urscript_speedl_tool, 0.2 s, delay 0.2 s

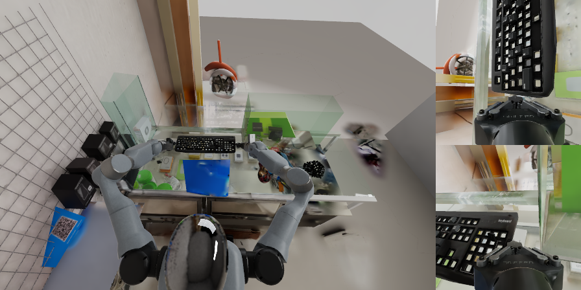R 168 1025 831, -33 67 67, 94 23 24, 0. L -297 1023 828, 23 69 69, 1 71 -71, 0. Camera 1054, 2 78 62, 100 -3 0

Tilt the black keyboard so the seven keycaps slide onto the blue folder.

speedl(in_tool([-0.048, -0.027, -0.056, 0.00, 0.00, 0.00]), a=5) # right
rq_move(255) # right
speedl(in_tool([0.015, 0.049, -0.066, 0.05, 0.01, 0.02]), a=5) # left
rq_move(255) # left
